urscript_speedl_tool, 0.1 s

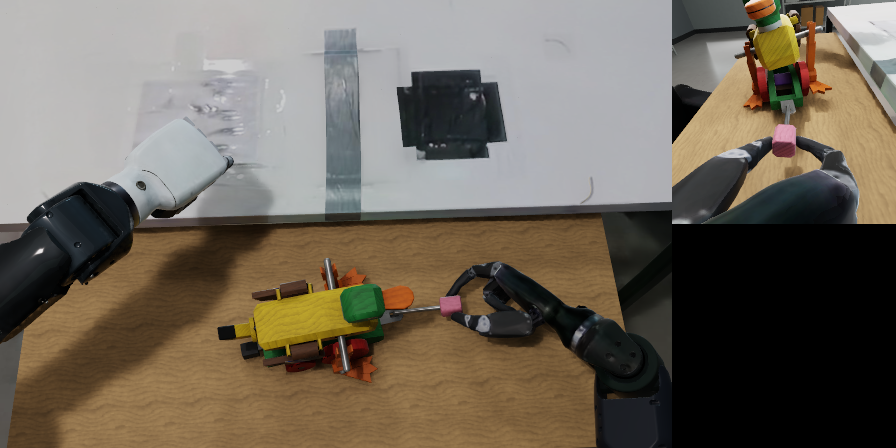R 154 913 303, -91 39 -14, -12 8 99, 21, tips 0 104 169, 1 144 186, -13 98 116, -31 103 119, -51 105 116. L -160 788 416, 18 96 19, 73 -26 63, 34, tips 37 89 175, 37 141 185, 37 94 119, 53 96 115, 70 102 112. Camera 905, 0 91 42, 100 0 0

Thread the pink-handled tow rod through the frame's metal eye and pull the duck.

speedl(in_tool([-0.016, -0.003, -0.026, -0.06, 0.02, 0.10]), a=5) # right
rq_move(255) # right
set_thumb([0.000, 0.000, 0.000]) # right
set_index([0.000, 0.000, 0.000]) # right
set_middle([0.000, 0.000, 0.000]) # right
set_ring([0.000, 0.000, 0.000]) # right
set_little([0.000, 0.000, 0.000]) # right
speedl(in_tool([0.000, 0.000, 0.000, 0.00, 0.00, 0.00]), a=5) # left
rq_move(136) # left
set_thumb([0.000, 0.000, 0.000]) # left
set_index([0.000, 0.000, 0.000]) # left
set_middle([0.000, 0.000, 0.000]) # left
set_ring([0.000, 0.000, 0.000]) # left
set_little([0.000, 0.000, 0.000]) # left
